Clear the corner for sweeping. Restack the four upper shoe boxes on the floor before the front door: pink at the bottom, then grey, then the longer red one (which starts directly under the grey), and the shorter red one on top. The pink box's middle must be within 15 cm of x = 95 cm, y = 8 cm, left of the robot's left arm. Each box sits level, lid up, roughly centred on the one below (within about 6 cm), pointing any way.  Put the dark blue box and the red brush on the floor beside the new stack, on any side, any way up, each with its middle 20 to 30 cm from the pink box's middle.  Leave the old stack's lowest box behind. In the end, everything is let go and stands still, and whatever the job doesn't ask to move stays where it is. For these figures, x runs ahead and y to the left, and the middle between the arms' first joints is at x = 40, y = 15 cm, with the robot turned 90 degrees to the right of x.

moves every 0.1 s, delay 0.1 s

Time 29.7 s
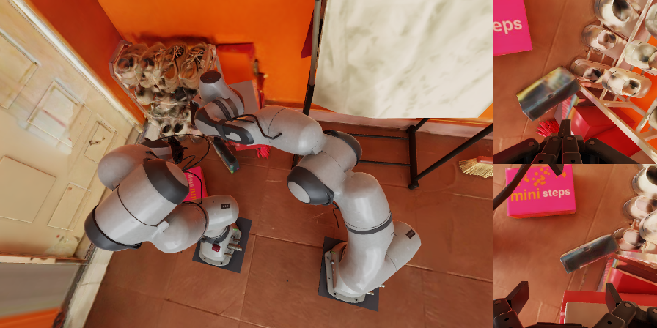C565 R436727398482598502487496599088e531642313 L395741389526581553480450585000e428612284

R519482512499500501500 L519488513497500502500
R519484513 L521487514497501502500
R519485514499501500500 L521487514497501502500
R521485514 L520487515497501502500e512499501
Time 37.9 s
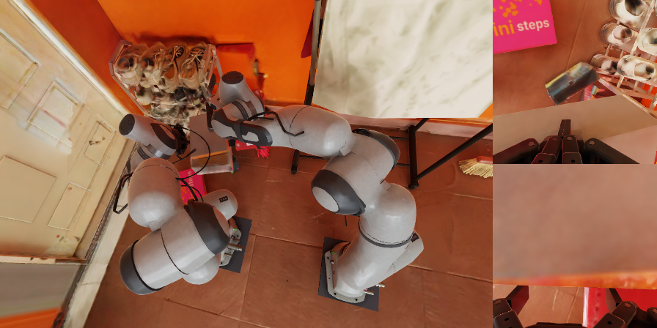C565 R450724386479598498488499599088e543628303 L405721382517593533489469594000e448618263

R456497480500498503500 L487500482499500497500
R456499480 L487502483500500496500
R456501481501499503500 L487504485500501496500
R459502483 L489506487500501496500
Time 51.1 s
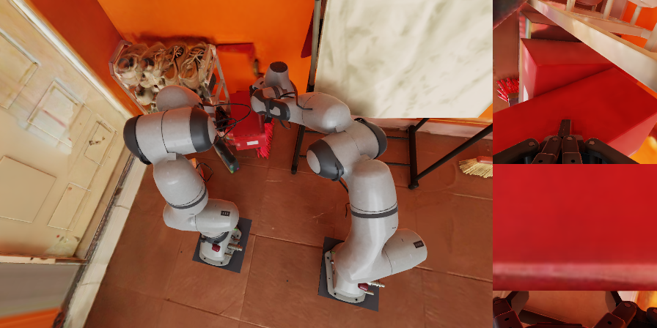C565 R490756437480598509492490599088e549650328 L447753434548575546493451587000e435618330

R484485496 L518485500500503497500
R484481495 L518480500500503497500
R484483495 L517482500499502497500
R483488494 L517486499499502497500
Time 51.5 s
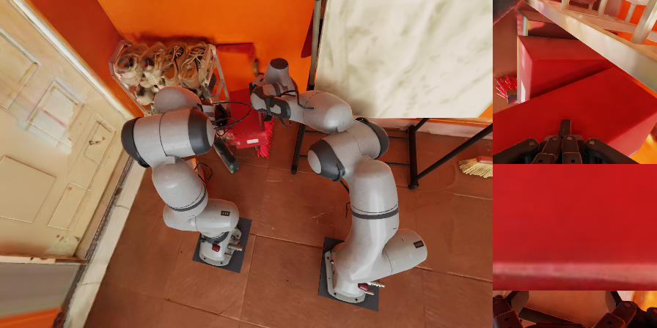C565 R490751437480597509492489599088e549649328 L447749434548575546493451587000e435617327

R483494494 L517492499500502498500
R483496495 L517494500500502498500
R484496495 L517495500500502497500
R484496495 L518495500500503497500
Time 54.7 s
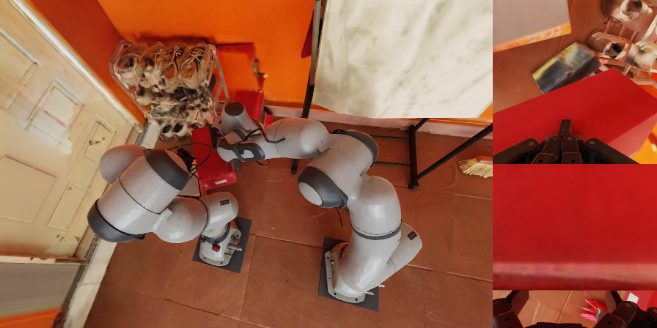C565 R446753386478597506479489597088e536635309 L403751377541575552482451585000e428611289

R457505480500495502500 L491507484501498496500
R457505480499495503500 L491506485501499496500
R456504481500494503500 L490506486501498496500
R456505481500494503500 L490506486501498496500
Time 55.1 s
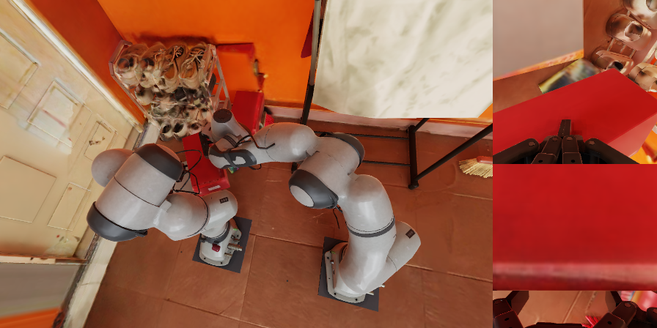C565 R435757381478597504473489596088e531640310 L393754369538575555476451584000e425611292

R456505481500494502500 L489506487501498496500
R455505482499493502500 L489506488501497496500
R456504483499493502500 L489506489502497496500
R455505482499493502500 L489506489502496496500
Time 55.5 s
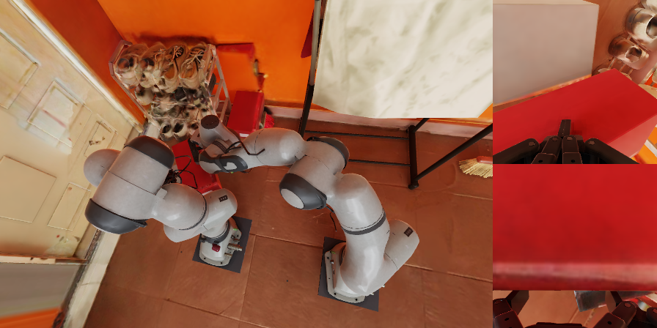C565 R422760376478597503465489593088e524647311 L381758361533575557469451582000e421612296

R454504483500493503500 L487505490502496496500
R455503483500493503500 L488505491502496497500
R456505483499492502500 L489507493502496497500
R456506483499492502500 L489509493502495497500
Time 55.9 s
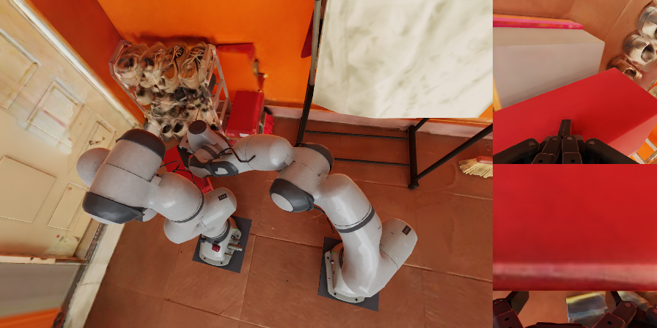C565 R409764373477597501456489589088e517657312 L370761354528575560462451578000e416613302

R460505484499493502500 L492507496502497497500
R465508485499495503500 L496509499503498496500
R469509486498495502500 L500511502503498496500
R474506487498496503500 L503509504503499497500
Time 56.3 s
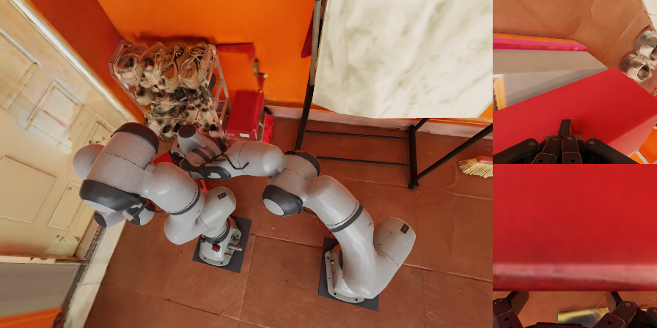C565 R399769371478597499449489585088e511668312 L362766349523575562455451575000e410616309

R480505488499498502500 L508507507502501497500
R486504489499499503500 L512507509502501497500
R489505490 L511509507502501497500
R490504492499499502500 L509506507
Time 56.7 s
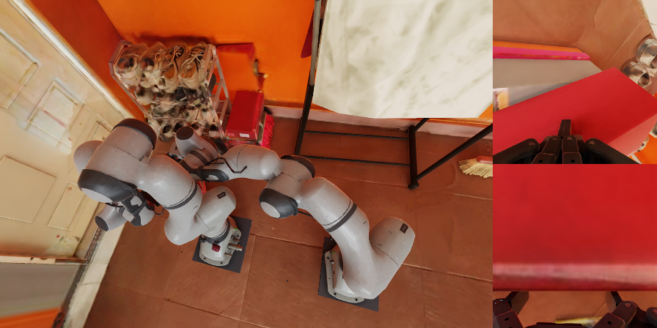C565 R396773370478598498447490584088e509675312 L359770347521575563454451574000e406619315

R494499495 L506499505502501498500
R497499496 L503499502
R498499497 L502498501500501500500
R501499499 L499498500
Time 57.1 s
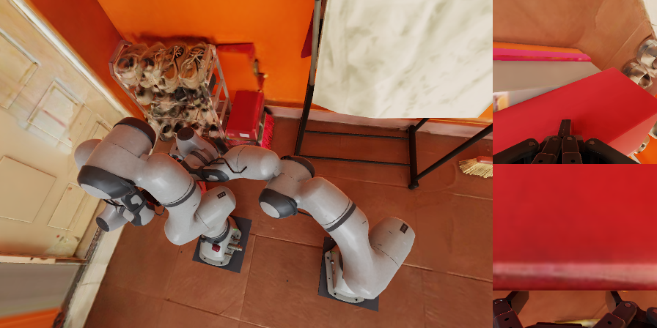C565 R396774370477597498447490584088e509676312 L359771347522574563453451574000e404620317

R503499501500500500500 L497498498
R504498502 L496498497500499500500
R504498502 L497499497
R504499502 L498500498
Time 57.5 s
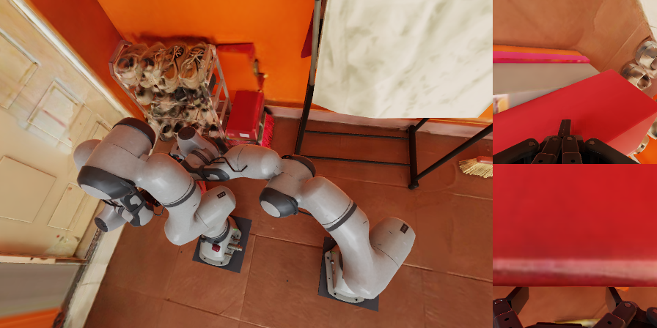C565 R397774371477597498447490584088e509675312 L358771347521575563454451574000e404620316

R502500501
hold
hold
hold
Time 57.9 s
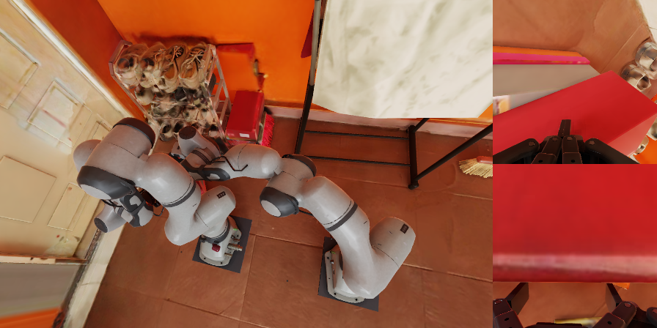C565 R398774371477597498447490584088e510674312 L357771347521575563453451574000e404620317

hold
hold
hold
hold
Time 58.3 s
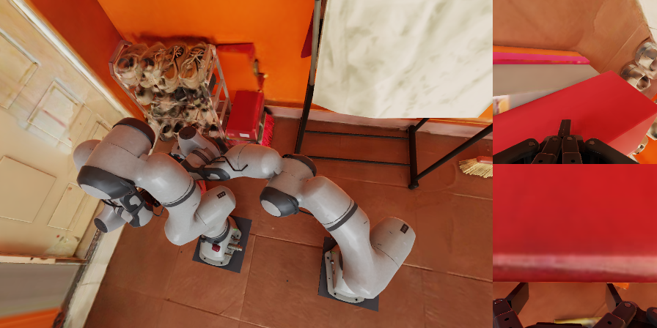C565 R398774371477597498447490584088e510674313 L357771347521575563453451574000e404620316

hold
R504499502500501500500 L497495501500501500500
R507498505500502500500 L494490502501502501500
R517496511500505500500 L490478509503503502500
R524495515500507500500 L491470514505504502500
R518496509500505500500 L495478510503503501500
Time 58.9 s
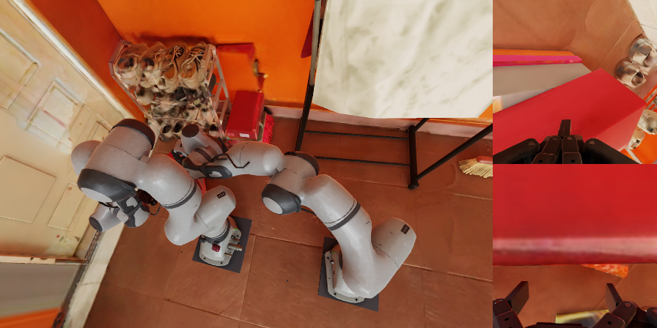C565 R402772374477597499451489587088e512671314 L354765349522573565457448574000e406619314

R518496508500504500490 L502483512503502501500
R520496510501506500490 L509482520504503502500
R529494517501508501493 L509473527505504503500
R529493515500507501489 L512478525504504503500
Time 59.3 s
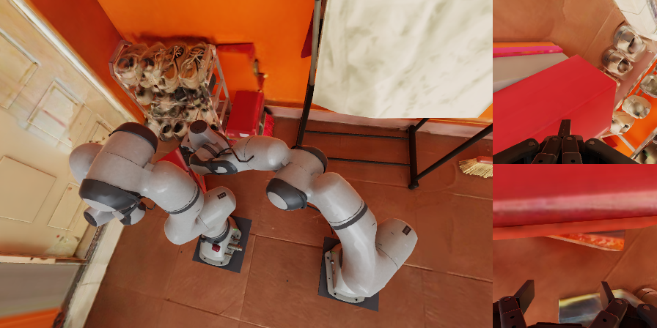C565 R411770380477597502459489590078e517663315 L355756356524569568462442572000e410616308

R525495511500506501489 L517484524504503503500
R523496511500506500489 L521486527503503503500
R524496512500505500486 L522487527503503503500
R523495512500505500491 L522488526503502502500
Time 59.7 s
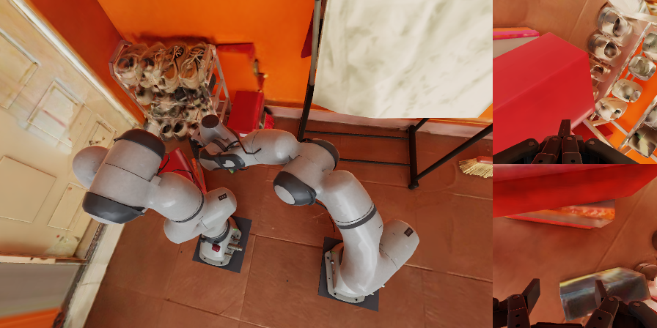C565 R422768385477597504467488594066e522656316 L362749367525567570469437571000e417613301

R522495511501505501493 L523492526504502502500
R513498506500503501500 L514495516
R513498505500503501491 L514496516502501501500
R515497508500504500491 L518495519502501502500
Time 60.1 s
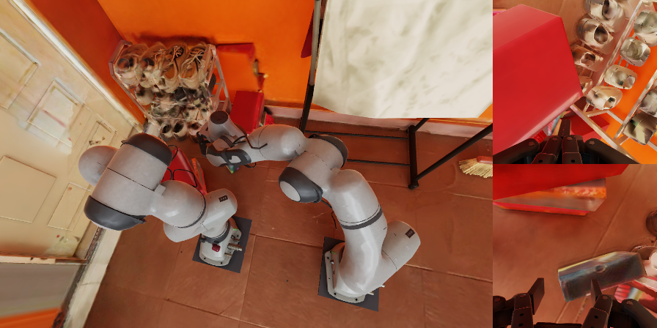C565 R429767389476597506473487595056e526651316 L370746375527564572473433569000e420612298

R522496512500505500494 L527493528503502502500
R513497507 L516497516
R511498506500503501492 L514497514502501502500
R513498507501504501492 L519498518503502502500
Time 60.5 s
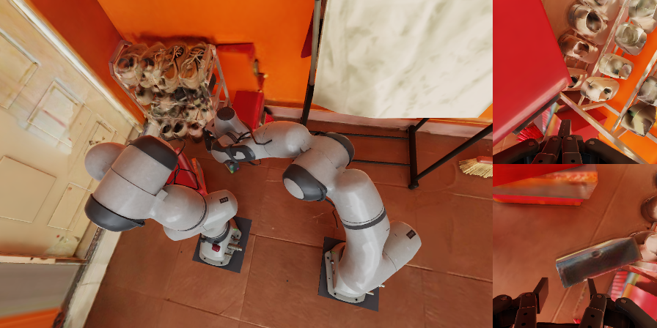C565 R436765393477597507478487597048e529649316 L378744383528562573476431568000e423612297

R521497511501505500494 L529497527503502502500
R514498507 L516500516
R511498506500502500492 L514499514502501502500
R514498508500503500492 L520499517503502502500
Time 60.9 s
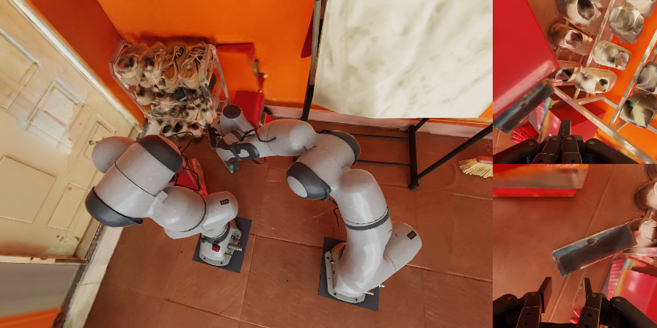C565 R442765396477597509482486597039e532646316 L386744391528561574480428566000e424612298

R521497512500505500494 L530500525503502502500
R513498507500503501500 L517502516
R510499505500503501492 L514503514502501502500
R513500507500504500492 L518503517503502502500
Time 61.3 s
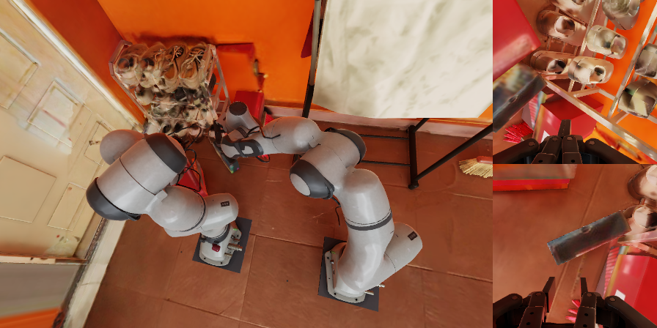C565 R448764400477597511487486598031e534645317 L394744399529559576483425564000e425612301

R521498513501505500494 L529505525503503502500
R513498508 L517505516
R511499506500503500491 L513504514501501502500
R514500508500504500491 L519505516502502502500
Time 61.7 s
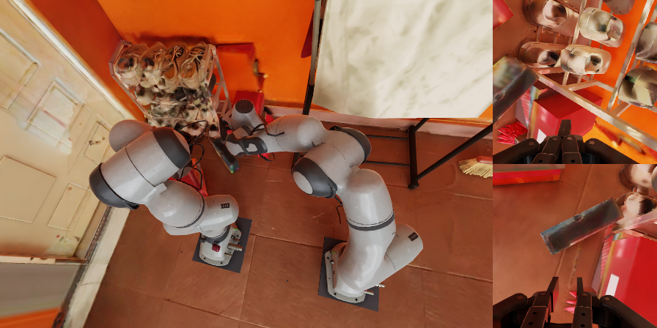C565 R454763403478597513492485599023e536643317 L403745406531557576488423562000e425612307

R521499514500505500493 L529508524503503502500
R514499508 L517508516
R511500507501503500491 L513507514502501502500
R514500509501504501491 L518508516503502503500
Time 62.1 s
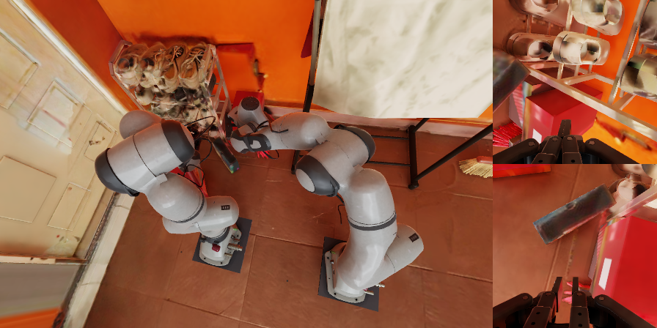C565 R461763407479597514497485599014e538642317 L411748413533555577492421560000e426613314

R523501515501505500493 L528514523503503503500
R515500510500503500500 L517511515
R512501509500504500494 L512511512502501501500
R514502511500505500495 L515513513504503502500
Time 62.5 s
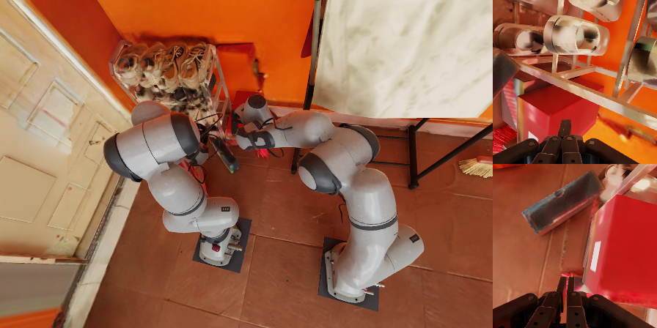C565 R467764411479596516503484599005e540642318 L419752420534553577497418558000e428616323

R524504518501506500500 L524522519504504503500
R524506520501506501500 L520528518503504503500
R519507517501506501500 L513525513504503503500
R515506515501505500500 L508523508504503502500
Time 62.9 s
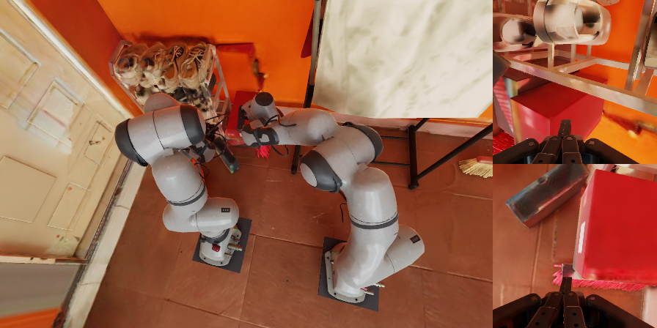C565 R476765418480596519511483598000e542643319 L427761426537551578503415553000e429621333

R510504512501504500500 L506518507503502502500
R507504510500503500500 L504514505
R507504509500503500500 L501512502501501501500
R506503508 L501511500501501501500
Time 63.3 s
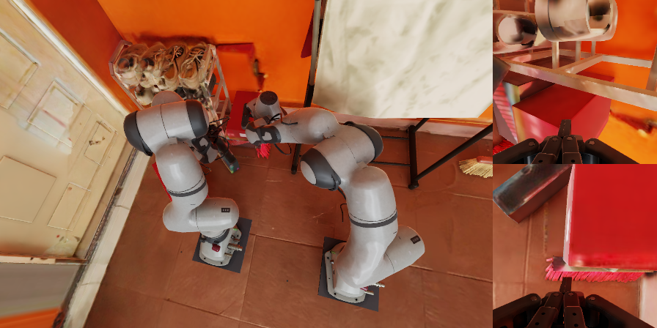C565 R481767422482596521516482597000e542644321 L430768429538549579507414550000e429626342

R504502506500502500500 L500509501502501501500
R503503506 L500507501
R503503506500502500500 L500506500
R503503505 L499506500500500501500
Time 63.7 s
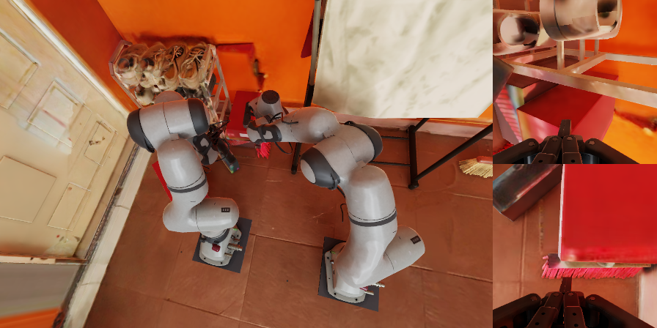C565 R483768424482596521518482597000e543645322 L430772429539548579509413548000e428629346

R503502505500502501500 L499506500501501501500
R502502505 L499506500
R501501504 L499504499
R499501502
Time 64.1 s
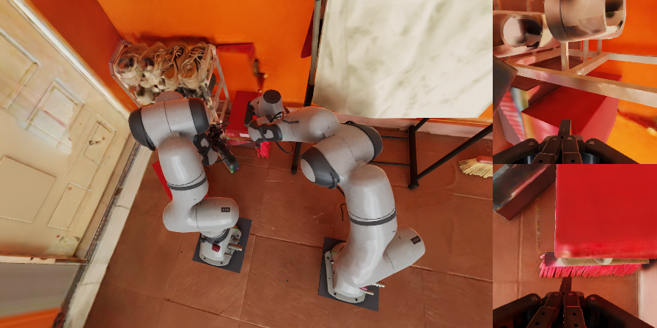C565 R484769425482596521520482596000e543646323 L429774429539547579510413547000e428630348

hold
hold
hold
R499503502 L502500503
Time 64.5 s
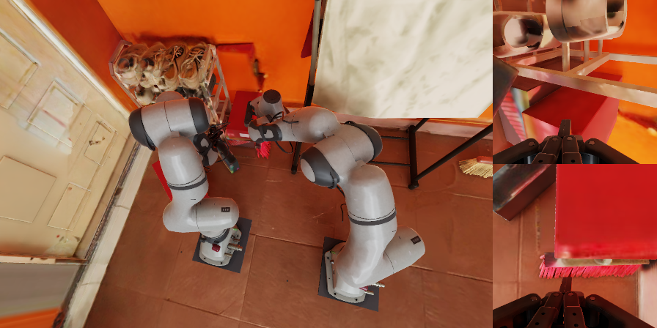C565 R484769425482596521520482596000e543646323 L429774429539547579510412547000e428631348

R499506502 L503502505
R498514504 L505507512
R498519507 L507512517
R496522508 L509514521
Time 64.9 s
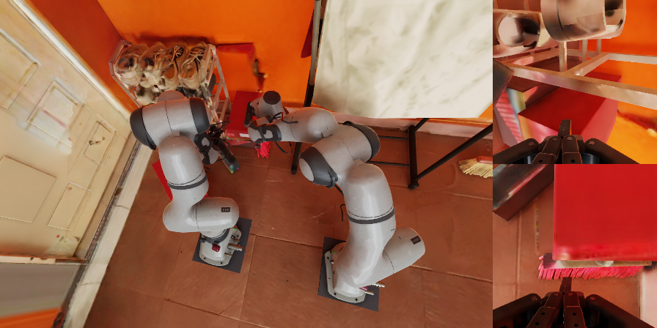C565 R484773426482596521520483596000e542649324 L431775431539547579510412547000e428632350

R496522508 L510513521
R493515506 L509510515
R492511506 L509508510
R491503504 L509504503
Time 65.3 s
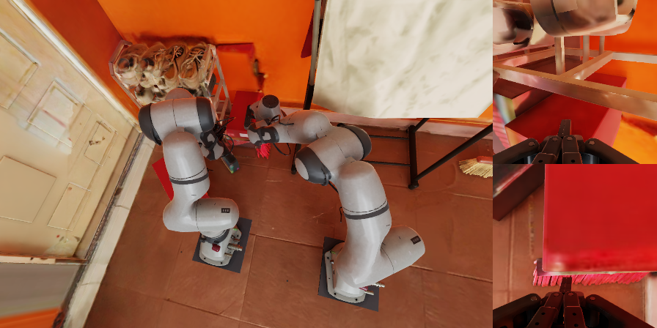C565 R482781429482596521520483596000e540655328 L435779439539547579510412547000e430636355

R491500502501500500500 L509502501
R492498501 L511502498500501499500
R489497501502499501500 L514502497500503499500
R488497500 L515501496500503499500
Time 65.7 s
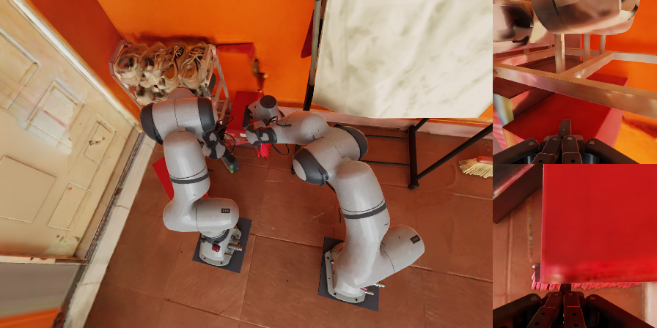C565 R480781429482596521520482596000e539657328 L435780439538547580510412547000e431637355

R487497499 L516501495499503498500
R487496495 L515500491499503498500
R486495491 L514500487499503498500
R485494485 L513499480500503498500
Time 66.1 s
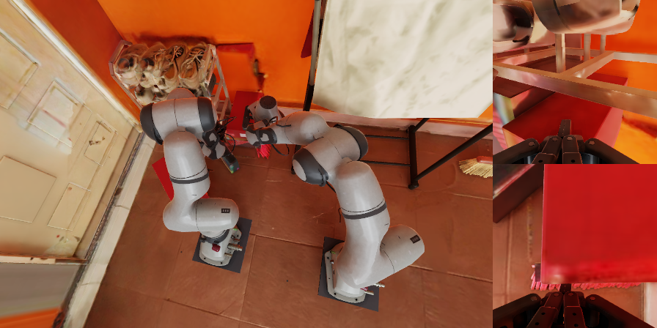C565 R480781429482596522519482596000e539656328 L435780438538547579509413548000e431637355

R485493483 L513498478500503498500
R486493482501498502500 L514497475500503498500
R487493481501497502500 L514497474499502498500
R488493481501496502500 L515498472
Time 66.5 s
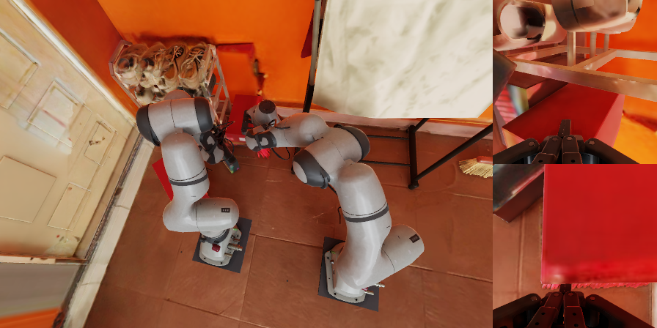C565 R479781422482596521518482597000e539652325 L434780431538547579509413548000e430635353

R489494481501496502500 L516498472500500498500
R491494484501495502500 L518499473500499498500
R493495487501494502500 L520499475500498498500
R492495492502496503500 L519499484
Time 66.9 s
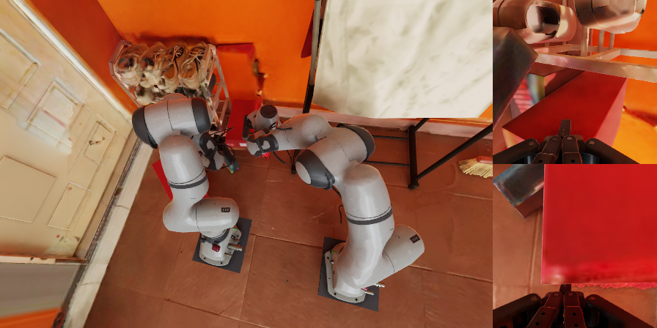C565 R480781414481596520512482598000e540648323 L435779421535547581506413549000e429632350

R491495494501496503500 L519499486500499499500
R491495495501495502500 L519499487500499498500
R493495495500495501500 L521499485500499498500
R492495496501496502500 L520498489500500498500
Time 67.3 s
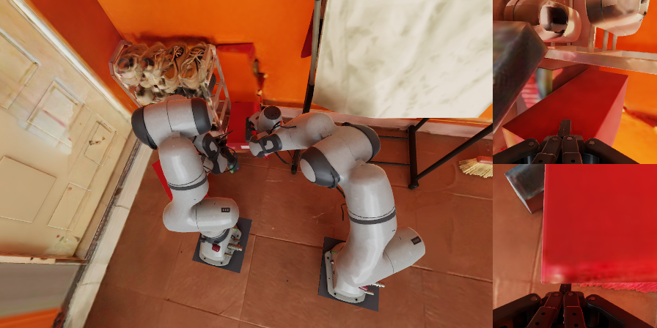C565 R482781412479596519505482598000e543647323 L436779416531547582503413549000e430631348

R490496496501496502500 L518499492
R491497497501496502500 L519500492500500499500
R491497497501497502500 L519500492
R490497497501498502500 L518500493500500499500
